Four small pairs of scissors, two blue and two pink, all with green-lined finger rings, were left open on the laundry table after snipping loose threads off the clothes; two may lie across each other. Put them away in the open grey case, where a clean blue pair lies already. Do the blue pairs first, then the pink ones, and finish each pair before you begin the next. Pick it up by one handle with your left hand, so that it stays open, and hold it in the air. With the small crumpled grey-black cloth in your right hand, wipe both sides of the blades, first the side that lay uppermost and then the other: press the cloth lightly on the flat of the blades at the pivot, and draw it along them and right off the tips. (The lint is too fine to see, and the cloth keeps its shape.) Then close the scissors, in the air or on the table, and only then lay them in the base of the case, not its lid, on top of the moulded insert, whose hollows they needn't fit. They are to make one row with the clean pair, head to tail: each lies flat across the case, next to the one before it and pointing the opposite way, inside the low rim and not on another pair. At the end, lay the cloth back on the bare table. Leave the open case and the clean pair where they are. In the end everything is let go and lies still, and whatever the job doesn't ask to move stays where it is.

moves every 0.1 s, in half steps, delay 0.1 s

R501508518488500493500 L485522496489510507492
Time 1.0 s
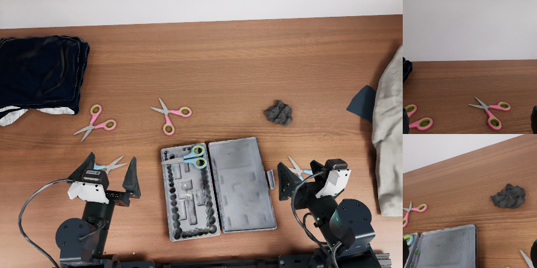C569 R555686304472530591591538515091 L453674306515505599599492485092

R502518540474498487500 L472544493479522514492
R503522551466496481500 L474558487473536522488
R504498557472494481500 L500554484474556523492
R499480563478492480500 L511532483482564526489
R498480567479492481500 L507514485489566530492
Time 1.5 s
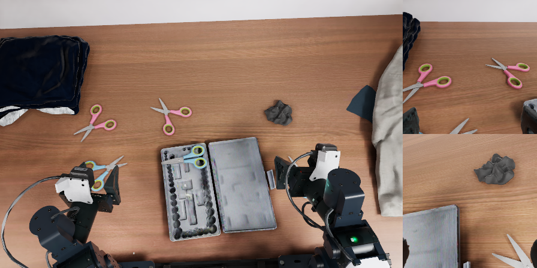C569 R556696311476559577595531505091 L442693304522535591598489481073

R500482571479492481500 L492506491497564536488
R504484572480494480500 L478506498505562542492
R506488573479496478500 L466510504508560547489
R509488576477496477500 L455516505507556549492
R508490577477496477500 L450518509504554549494
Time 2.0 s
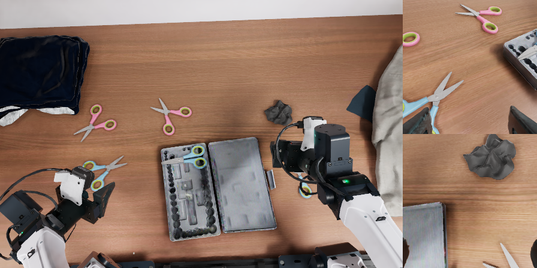C569 R556701322482580557598520502091 L440702299547553570587487452054

R509492579477494477500 L445524508500550548500
R507490575480494480500 L448524505495544545500
R507490569485494480500 L453522501493538538500
R504488562490496484500 L460518502492532532500
R504484547497496488500 L471510505497522523500
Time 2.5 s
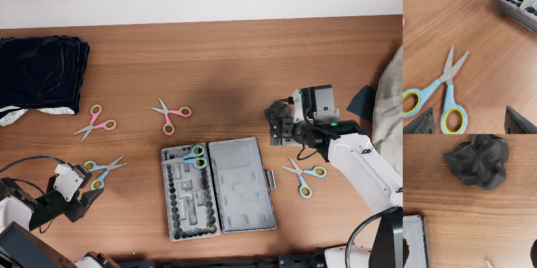C569 R557704331491592539600510501091 L433708299552567553574496433052

R502484542500496490500 L475508506498518519500
R500484538497496490500 L479504507496516515500
R499486540496496492500 L480504510494516513500
R497488539498496493500 L480504510496514512500
R497488539499496492500 L480504510496514512500
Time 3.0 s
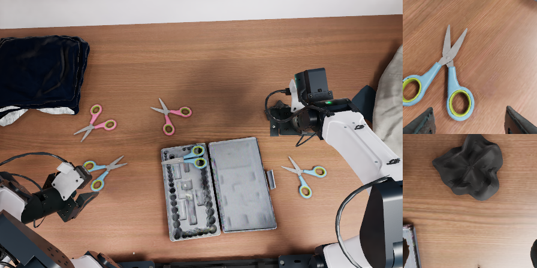C569 R559705336496595530600504501091 L430712297550575543567498425052

R496488538498496493500 L483502509497514510500
R496488535498496493500 L484500510497512510500
R494486531504494495500 L486498512501510508500
R493484525505494497500 L489494511503506505500
R493484522507496498500 L490492513505504504500
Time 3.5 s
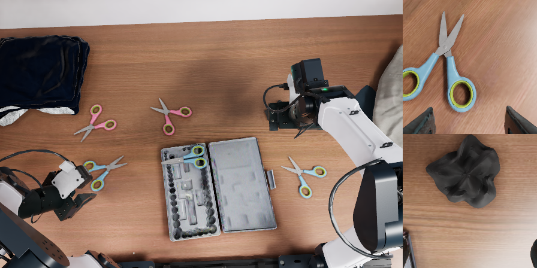C569 R559706339498597526600501501091 L428713297549579537563497422052

R493484522507496498500 L492492514505504504500
R494484521507496498500 L492492514
R491484521507496498500 L494492511
R495486516506496499500 L497496508
R497492510 L499498504
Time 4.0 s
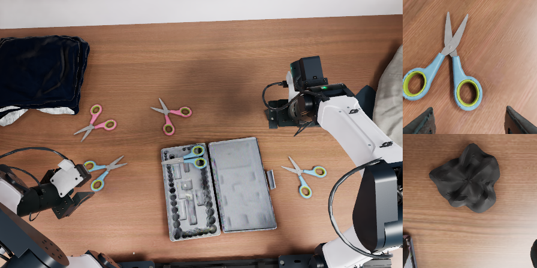C569 R558704341499596528600501503091 L427712298548579538562500421052

R499498504
hold
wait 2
R498510516488500499500 L503500505
R496522528476500499500 L504504511
R496534535468500498500 L506506515
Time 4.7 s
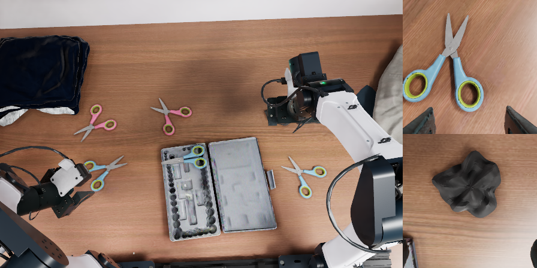C569 R558705343499597525600500503091 L428712298549579537561500420052

R495538532467500500500 L504506514501496498500
R496534535469502501500 L503506512503494500500
R496532538469502501500 L503506510503494500500
R499520524479456501500 L506508505
R500512510490410503500 L509510502500494497500
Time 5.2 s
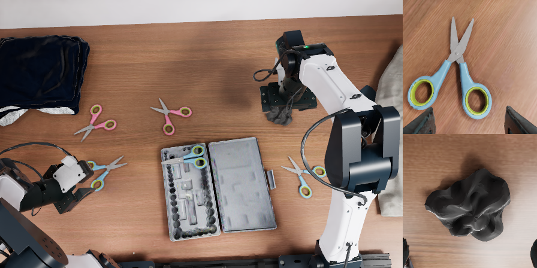C569 R557713351503600500600497508091 L428713301547580538560503420052

R500500497495374503500 L511512499500494497500
R501496496496356505500 L512514494499494494500
R501498496496346505500 L515514491498496493500
R501500493495342503500 L513514493499496494500
R501500493495340503500 L514516496499496494500
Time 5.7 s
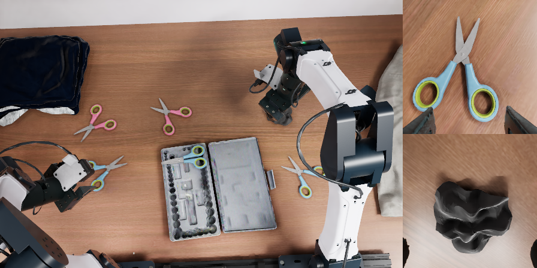C569 R557713352503600500567498574091 L427714302546580539560505420052

R501500493495338503500 L515516494499496494500
R501500493495338503500 L516516492499496494500
R501500493495338503500 L516516492499494494500
R502516494495384503500 L516514492498494493500
R502530494496430505500 L516514492498494493500
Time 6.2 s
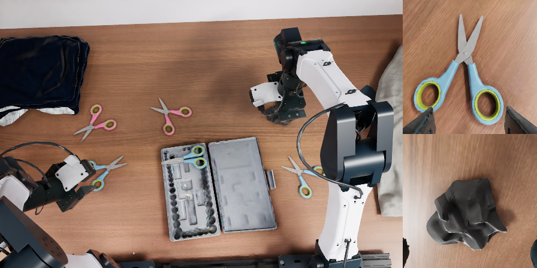C569 R556713352503600500476501597091 L427716303545580541560507420052

R503532490495466503500 L515512494498496493500
R503540480492484504500 L516514492498496493500
R504546472488494503500 L516514492499496494500
R504542472488498503500 L516512492499496494500
R504540472488500503500 L516512492498496493500
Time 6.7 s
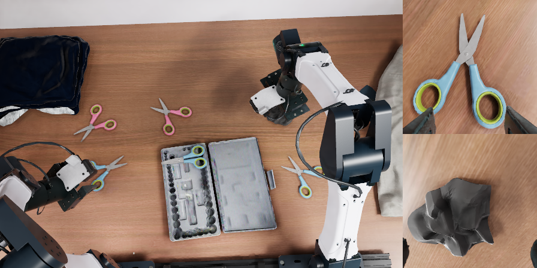C569 R556716354502600503454499589091 L428717304544580541560508421052

R504538475489502504500 L515512494499496494500
R505536474489502504500 L513512493499496494500
R504538472489502504500 L515514491498494493500
R504538472489502504500 L516514492498494493500
R504536472489502504500 L517512491498496493500
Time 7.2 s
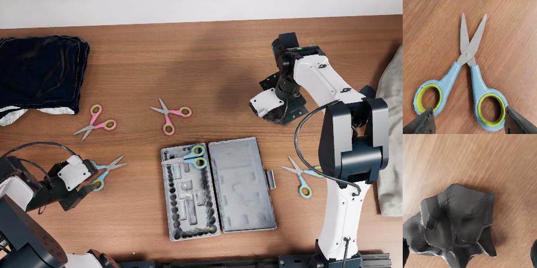C569 R556719354502600503454498589091 L428717304543580542561509421052

R504534472489502504500 L517514491498496493500
R504530472489502504500 L515514491499496494500
R504526472489502504500 L515514491498496493500
R504524472489502504500 L516510490498496493500
R504524472489502504500 L515510491498496493500
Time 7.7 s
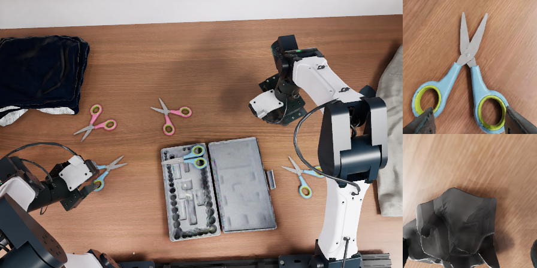C569 R556722353502600502454499589091 L428718304543580543561509421052

R503518480490502503500 L515508491498496493500
R504510488493502502500 L513508490498496493500
R503504492 L512506491497496495500
L505502497
L503500500
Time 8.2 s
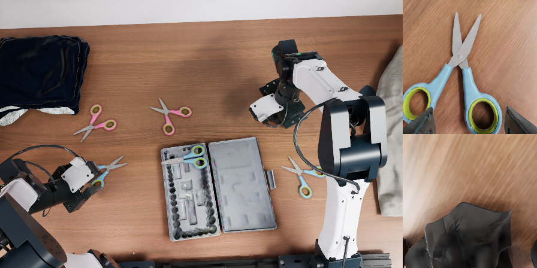C569 R556724351501600499454501589091 L430719303544579542562507422052

hold
hold
hold
hold
hold
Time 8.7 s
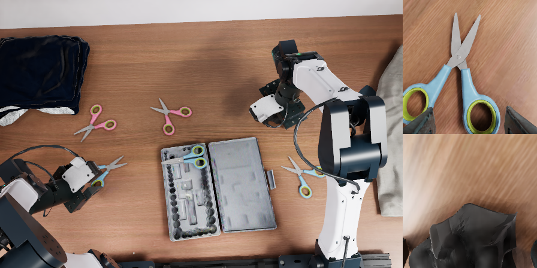C569 R556724351501600498454502589091 L430719303545579542563506422052

hold
R501500498 L502508497498500499500
R501500496 L504514495495500496500
R501498496 L505518494493500492500
R501500496 L506520492492500491500
R501500496 L505516494492500494500
R501500496 L502510497
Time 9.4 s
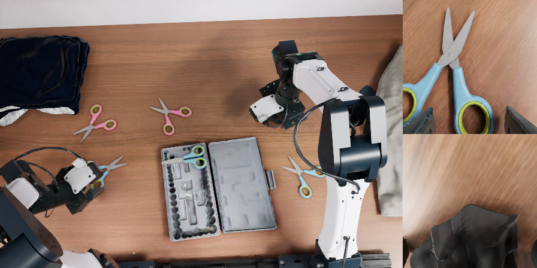C569 R556724351501600498454502589091 L431722302547579539563501422052

R499498494 L502510497495500496500
R501500496 L504514495494500495500
R501498496 L502512494495500496500
R501498496 L500508497
R501498496 L500506497
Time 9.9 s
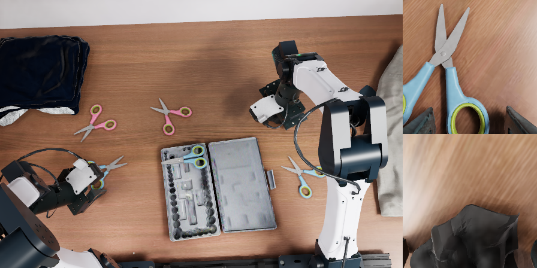C569 R556724351501600499454502589091 L432723302549578538563499422052

R501498496 L500506497
L500508497
L500506497
L498506496
L498506496
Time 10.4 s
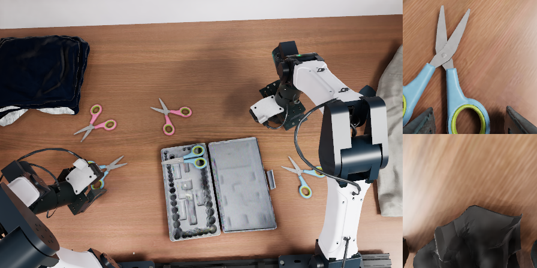C569 R556724350501600498454502589091 L432723302549578539563499422052

L498506496
L497506495
L497506495
R500500500500500500460 L495506496496500502460
R500500500500500500460 L497506495496500502460
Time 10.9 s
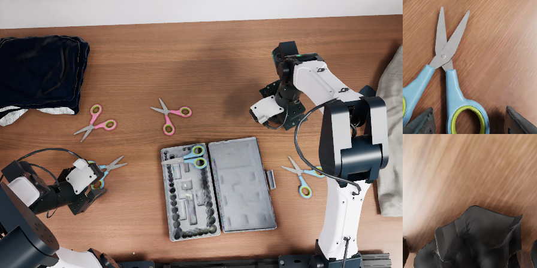C569 R556724350501600498454502589070 L432723302550577539563499422030

R500498500501500498460 L497506495496500502470
R500498503501500498460 L494506495496500502471
R500498503501500498460 L494506495496500502471
R500498503501500498460 L495506496
R495456519505510509490 L488480506507500511490
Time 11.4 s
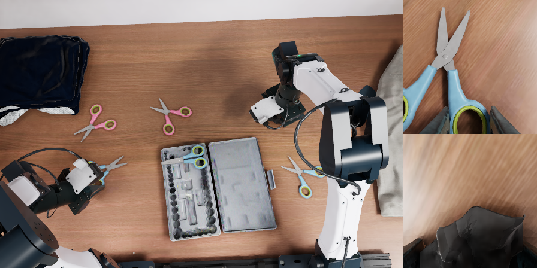C569 R556724350501600498454502589068 L432723302550577539562499422030

R490412535509522517490 L479454517518500519490
R472376552517532526490 L479432527527500524490
R455352574528538532490 L488412534537502521490
R427352557524540537490 L515412532542504505490
R407358541522540540490 L542412531545506492490
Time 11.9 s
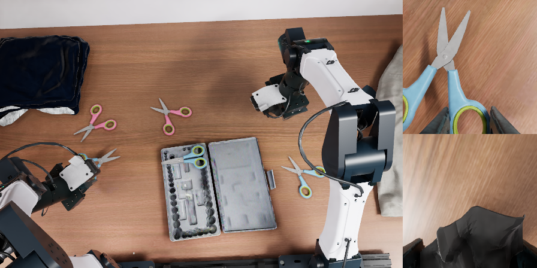C569 R553709353491600499469499595068 L428714306539577549561518423030

R390366523518540542490 L569410529547510479490
R373366509514536544490 L575402534554512474490
R400394510511526534490 L559422526541510477490
R404392506510526536490 L561420523539512473490
R402386499506528538490 L568414523542512472490
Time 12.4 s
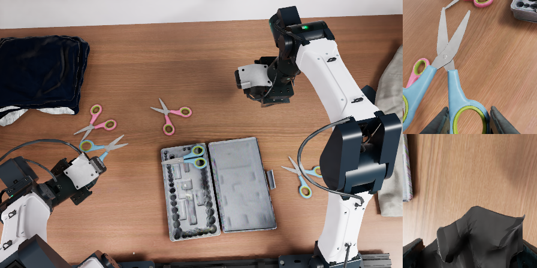C569 R537693353474596505490492599068 L438703310548561563559530426030

R398380491505528539490 L571410523545514472490
R399376489505524539490 L568414518539514470490
R407380485503522538490 L564424512532514469490
R431406494505518529490 L550442504521510473490
R433410488504516531490 L549444503519510472490
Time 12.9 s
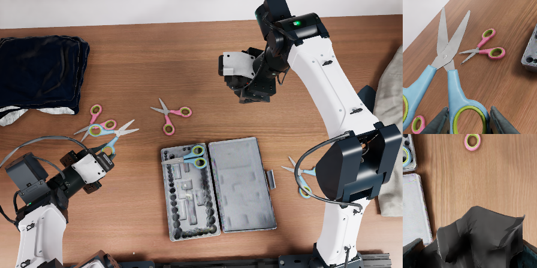C569 R522679349460592507506495600068 L447691316556539573558544432030

R431404481501516531490 L549442508523512475490
R422392476501514534490 L557438509524514473490
R434402484505510529490 L546454500513512474490
R436400478502510530490 L545458498508512473490
R435398472498512532490 L548454504514514476490
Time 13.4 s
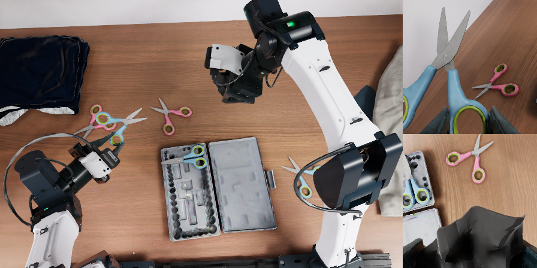C569 R514671345452588506514501599068 L453683320561522576559551437030

R425390466497512533490 L552452508515516474490
R438402472500508528490 L540474501503512474490
R441400469499508530490 L537476501500510474490
R441398461495510532490 L539466508509510479490
R435390454493510535490 L542460515513510477490
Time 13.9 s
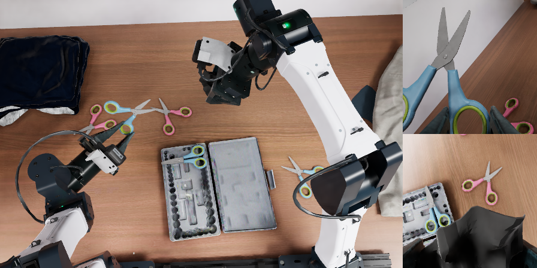C569 R505662340444583504521509597068 L461674323568503573559556442030

R446400462496506530490 L528476509503506480490
R445402457494506531490 L512492504492502484490
R443408453491506531490 L502492501495500491490
R441408449491506531490 L503490500
R449414458495504529490 L503490500
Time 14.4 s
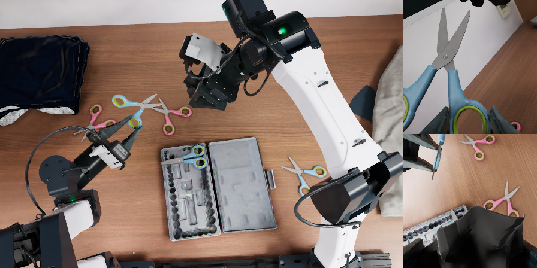C569 R496653333435576501526521594068 L465671325571496570562552441030

R456434465495502526490 L502488497
R458454469493502525490 L501490498
R459468468491500521490 L501490498
R463474466491500518490 L501492498
R467470471494498518490 L501492498
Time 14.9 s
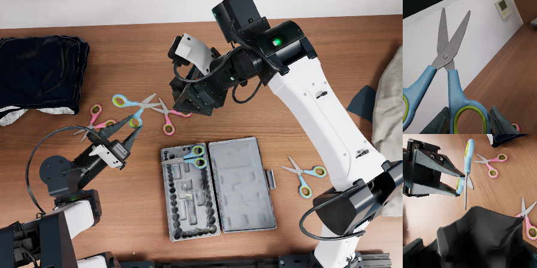C569 R490649329428570500527528592068 L465671325571495570562551441030

R471466472495498516490 L501494498
R473464473496498518490 L501494498
R473466473498498519490
R473466473496498518490
R479464475499498514490
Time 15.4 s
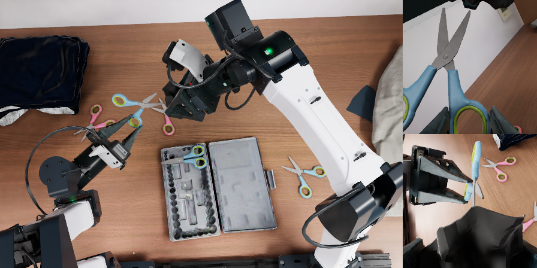C569 R486651326425566497527534590068 L465670325571494570562552441030

R482462481463526511490
R487462484429556510490
R488460486401578509490
R488462486387590508490
R488462486380596507490
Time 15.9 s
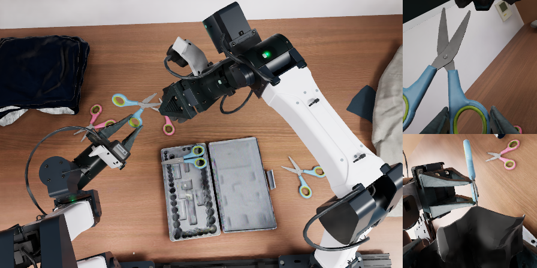C569 R485651325425566496554564554068 L465670325571494570562552441030

R488462486375600506490
R488462486374600508490
R488462486373600506490
R487462487373600506490
R489460489374602505490
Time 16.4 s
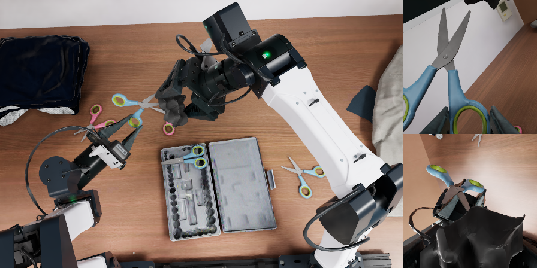C569 R485651325424565496563570466068 L465670325571494570562552441030

R490462490411572506490
R490462490448542508490
R490462490477520510490
R490462490493508509490
R490462490500502510490
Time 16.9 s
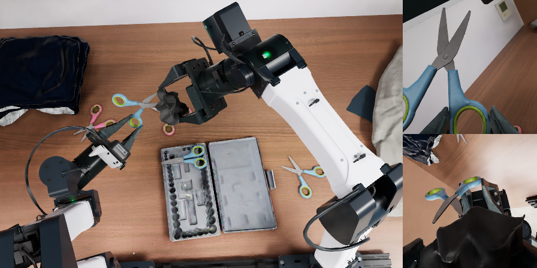C569 R485651325424565496540541418068 L465670325571494570562552441030

R489462489504498511490
R489464491505498509490
R492472494505498507490
R494482498503498505490
R496488502505498504490
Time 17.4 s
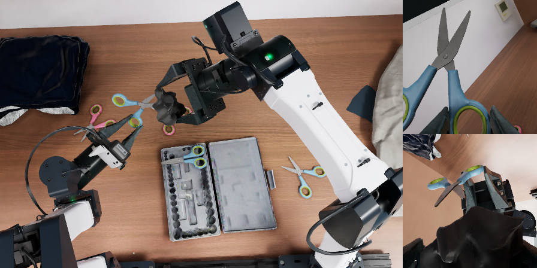C569 R484647323422563496538542418068 L465670325571494570562552441030

R498490503
R499492502
hold
hold
hold
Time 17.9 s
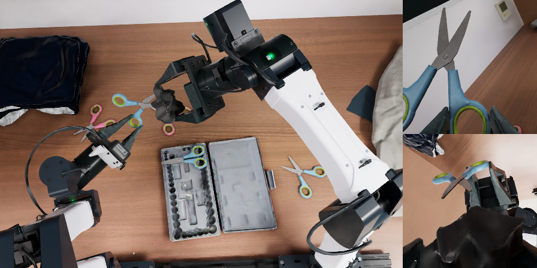C569 R484646323421561496538544418068 L465670325571494570562552441030

R496482489495492509490
R490460477491486521490
R471472479486480527490
R453498486482478532490
R439528500483482525490
R436566500477486510490
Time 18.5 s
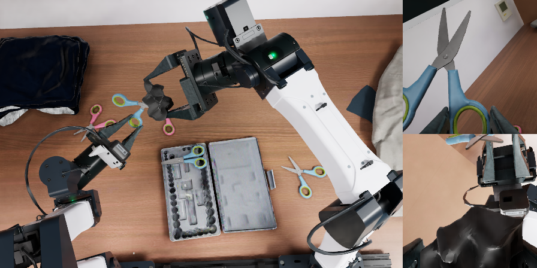C569 R477636321411544489536554424068 L465670325571494570562552441030

R442588503473490499490
R453592514475496493490
R465586518477500490490
R471580520480500490490
R472572519483500492490
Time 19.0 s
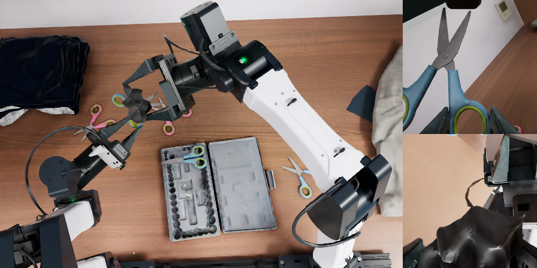C569 R469643322411541482539551423068 L465670325571494570562552441030

R478562518488502493490
R488550516489502494490
R496550518488502493490
R498554522489502491490
R502558527489502491490
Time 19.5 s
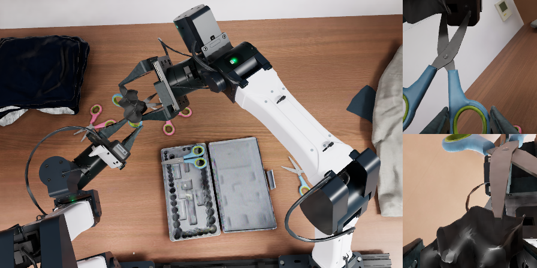C569 R466646324411541481539549422068 L465670325571494570562552441030

R502556530489502491490
R503546525492500494490
R503538522494500495490
R504536521494502495490
R504536521494502495490
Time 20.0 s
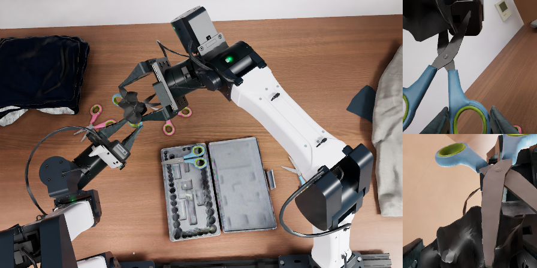C569 R465648324411542480540547421068 L465670325571494570562552441030

R504538521494502495490
R504538521494502495490
R505534519494502495490
R504520511
R502506504
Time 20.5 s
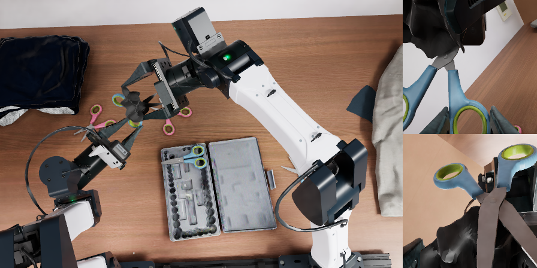C569 R466653326412543479541544420068 L465670325571494570562552441030

hold
R502502504
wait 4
R502504504
R502504507
R502504507
R502504507
R503506505
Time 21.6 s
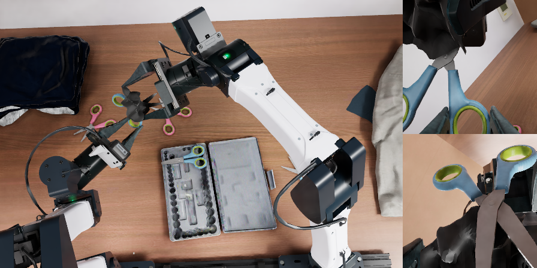C569 R466653326412542478541544420068 L465670325571494570562552441030

R503504505
R503506505
R502506504
R502506504
R502506504
R502506504
R502506504
R502506504
R502506504
R502504504
R502504501
R502504501
R502504501
R502504501
R502504501
R502504501
R502504501
R502504501
R502504501
R502504501
hold
R504500501
R507498501
R514496501
R522492502
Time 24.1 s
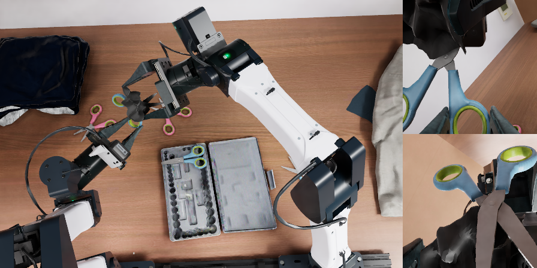C569 R466653327412542478541544420068 L466670325571494570562552441030

R530486501
R537480501
R543474503 L496500502
R548468507507504501490 L496500502
R551462510509506502490 L496500502
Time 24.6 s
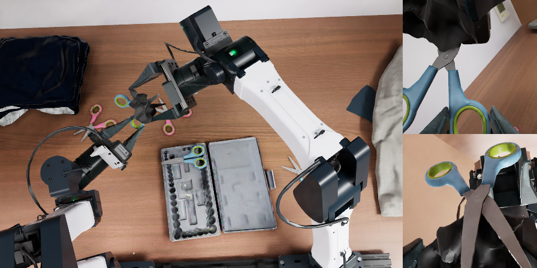C569 R470652325413542474543540419068 L466670324572495569561552440030

R554458509510506503490 L496500502
R554456509512506501490 L496500502
R552456505512504501490 L496500502
R544454502510500503490
R535442494512498507490
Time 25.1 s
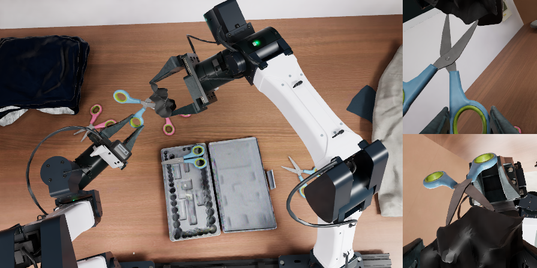C569 R484652329414547480539536415068 L466670325571494570562552442030

R517446495518498509490
R509460505522500507490
R508468503519504505490
R502476497515502504490
R496476489512502504490
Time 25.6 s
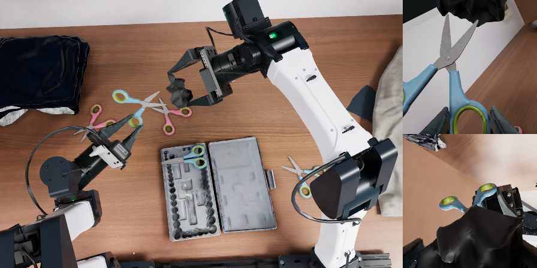C569 R489655335415552489536542417068 L466670325571494570562552442030

R493472487511500506490
R491466483508500506490
R489460481507498508490
R489458481505498509490
R488458480507498511490
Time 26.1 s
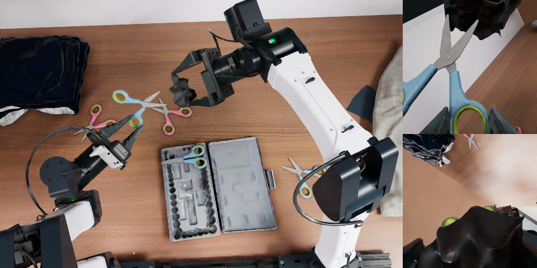C569 R490660338417556494535544417068 L466670325571494570562552442030

R488458480505498509490
R487456477505498509490
R486450476541472512490
R485448473578446514490
R484444472610426516490
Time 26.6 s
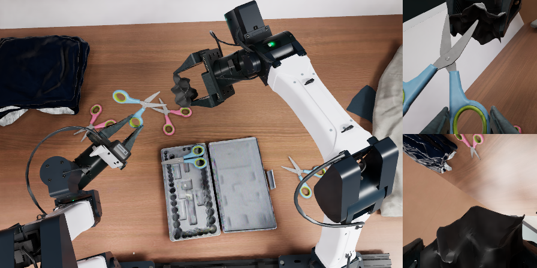C569 R490663340418557497538551422068 L466670325571494570562552441030

R484444472626414515490
R484442472634408517490
R482442471638406515490
R482440471640404516490
R482442471640404516490
